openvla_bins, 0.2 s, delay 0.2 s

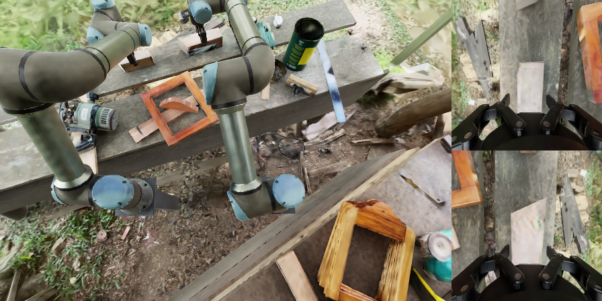R -126 -572 1123, -1 28 96, -33 -91 26, 87. L -458 -461 1096, -1 28 96, 33 91 -26, 87. Camera 984, 1 -28 -96

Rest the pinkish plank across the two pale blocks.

128 126 119 128 128 128 255 128 125 119 128 128 128 255
